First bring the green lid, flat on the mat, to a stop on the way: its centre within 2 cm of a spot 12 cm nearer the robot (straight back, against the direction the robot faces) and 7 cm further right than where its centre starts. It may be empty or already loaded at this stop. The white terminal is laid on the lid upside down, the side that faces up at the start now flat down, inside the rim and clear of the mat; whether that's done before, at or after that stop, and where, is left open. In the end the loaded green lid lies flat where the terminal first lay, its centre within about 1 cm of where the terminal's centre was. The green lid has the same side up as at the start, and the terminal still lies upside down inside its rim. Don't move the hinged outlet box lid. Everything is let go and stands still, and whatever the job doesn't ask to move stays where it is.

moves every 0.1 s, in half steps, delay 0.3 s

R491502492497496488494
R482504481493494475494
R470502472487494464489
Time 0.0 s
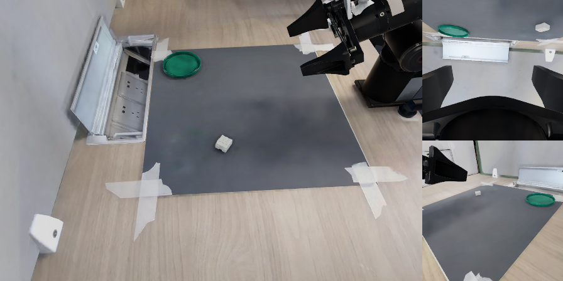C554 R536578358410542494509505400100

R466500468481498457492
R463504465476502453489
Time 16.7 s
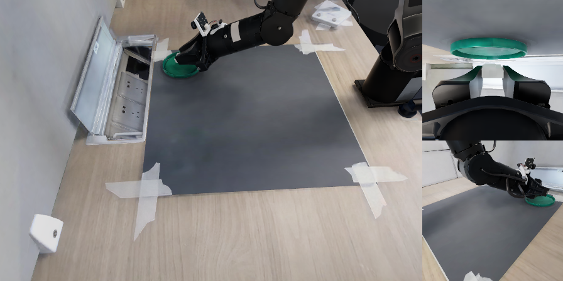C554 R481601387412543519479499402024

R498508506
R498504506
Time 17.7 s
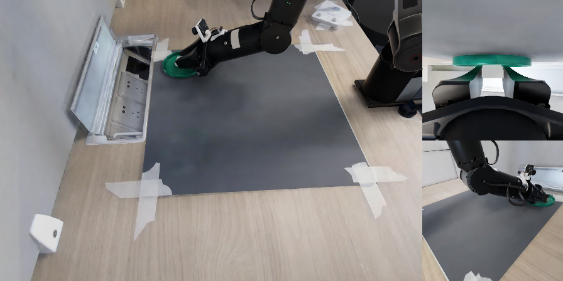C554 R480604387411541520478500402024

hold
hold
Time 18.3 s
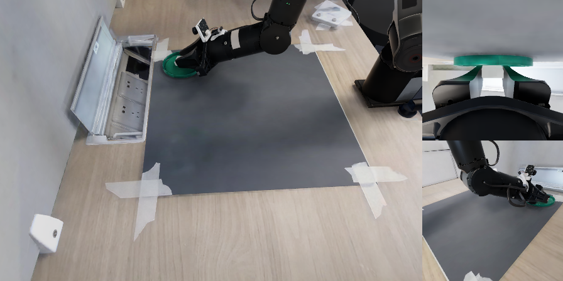C554 R480604388411541520478499402024

R500498500500500500519
R500498500500500500513
hold
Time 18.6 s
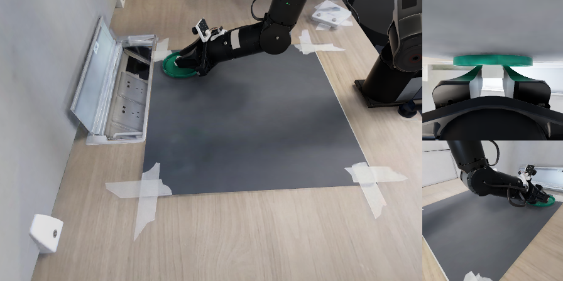C554 R480604388411540520478499402026

hold
hold
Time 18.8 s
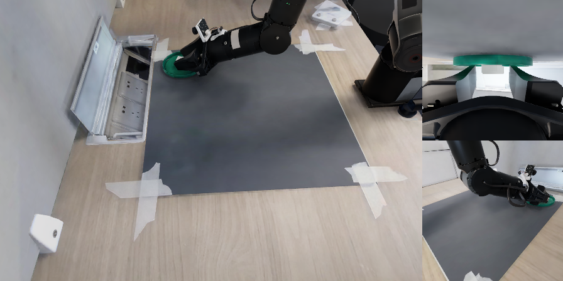C554 R480604388411540520478499402041

R500486500498500495500
R500474500498500490500
R500474500493500475500
R500480500490500461500
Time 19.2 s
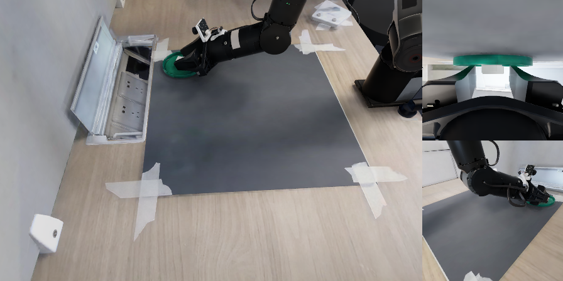C554 R480604388411541520478499402041

R503492499487500449500
R505502498486500442500
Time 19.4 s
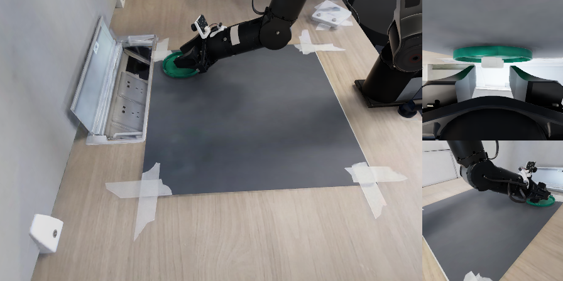C554 R480602388412543519478499402041

R509508495485500439515
R511510494485500439515
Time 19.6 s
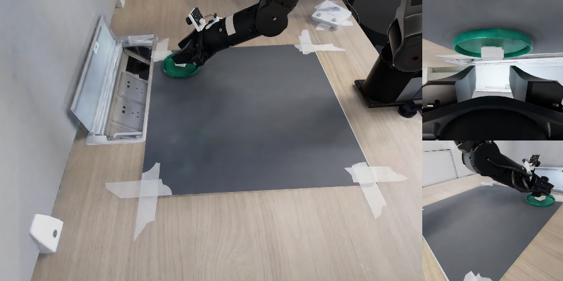C554 R479599388417552518478499402041

R511510494485500439523
R511512494484500441516
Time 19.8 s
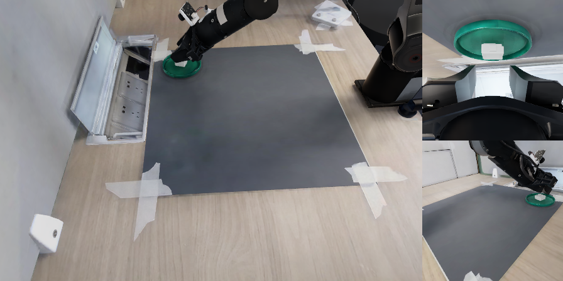C554 R479599388426565516478498402045

R514520493483500438523
R517524490482500436515
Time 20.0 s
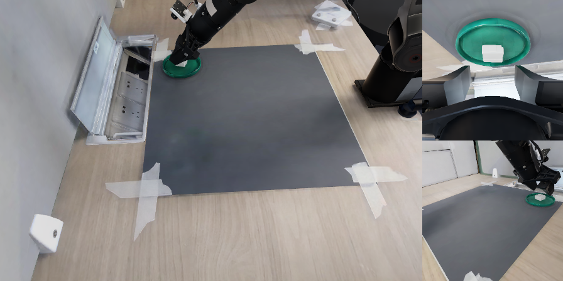C554 R479599388437577513477498403059

R518522488482500436523
R518520488481500438516
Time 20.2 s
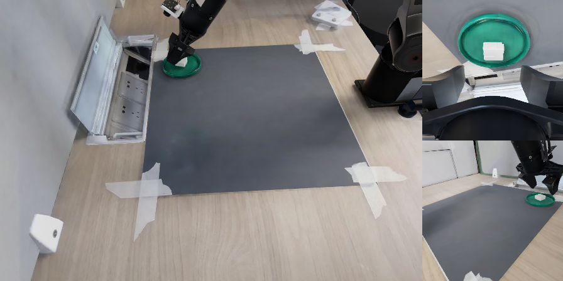C554 R478599388449585510477498403073

R519518486483500443509
R519518486485498448500
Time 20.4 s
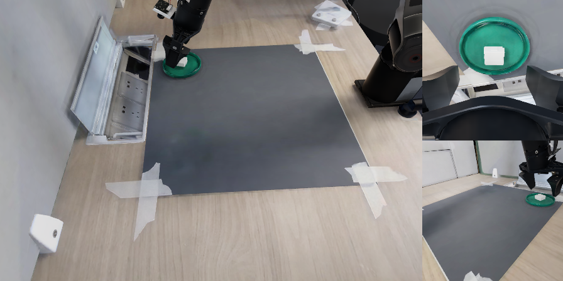C554 R478600389464593507476498403088

R517514485489498465500
R514510487492498479500
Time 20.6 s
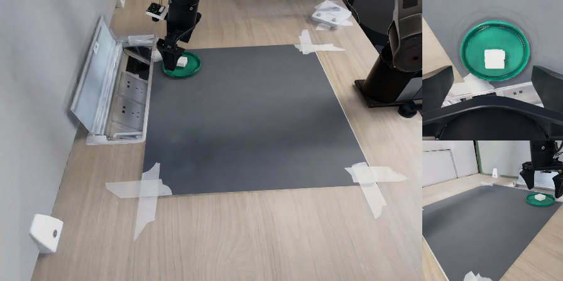C554 R479601389479598503475498403099

R512506488495498491500
R507504490496498494500
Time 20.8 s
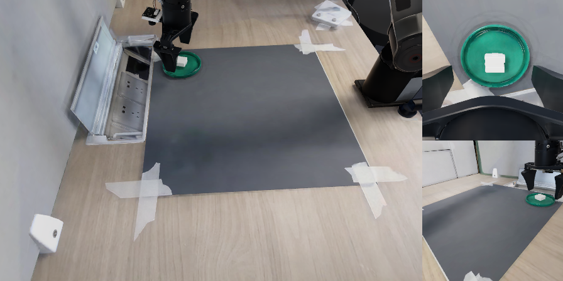C554 R479602389491600500475498403099

R505504489
R505502489
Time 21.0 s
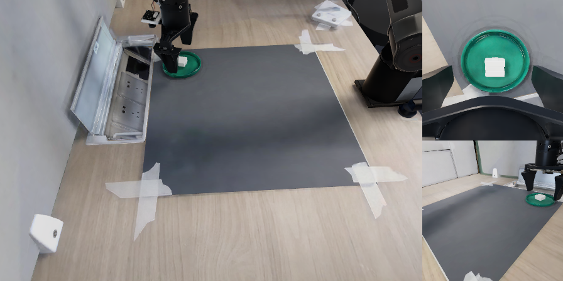C554 R480603389495600499475498403099

R506502492
R502502494
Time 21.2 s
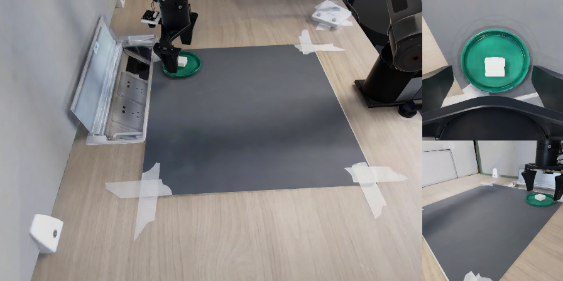C554 R480603389496600499475498403099

R502502496
hold
